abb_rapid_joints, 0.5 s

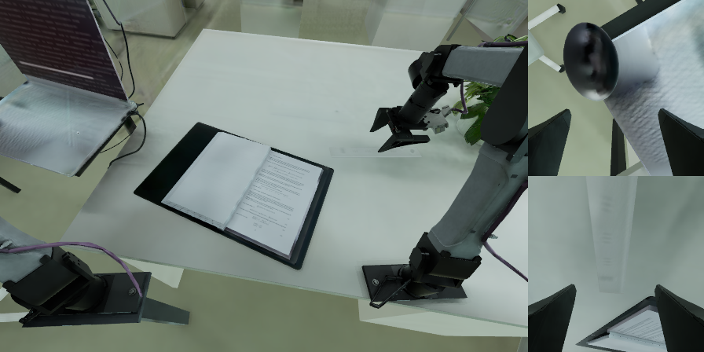R joints -10 115 91 -63 -3 78, 384 -378 74, 5 4 -100, -100 -2 -5, 76. L joints 45 120 128 -65 1 2, 349 692 220, 39 36 -84, 67 -74 0, 83. Camera -83 0 563, 57 -4 -82, -4 -100 2
T_ROB_R: MoveAbsJ [-10.5,114.8,90.6,-63.2,-2.9,78.1], vmax, fine, tool0;
T_ROB_R: g_MoveTo 75.9;
T_ROB_L: MoveAbsJ [44.8,119.7,127.7,-65.3,1.2,2.1], vmax, fine, tool0;
T_ROB_L: g_MoveTo 83.2;

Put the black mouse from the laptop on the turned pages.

T_ROB_R: MoveAbsJ [-12.6,120.1,92.7,-63.0,-0.8,78.0], vmax, fine, tool0;
T_ROB_R: g_MoveTo 77.0;
T_ROB_L: MoveAbsJ [46.3,124.2,133.5,-65.4,0.0,-0.2], vmax, fine, tool0;
T_ROB_L: g_MoveTo 87.0;
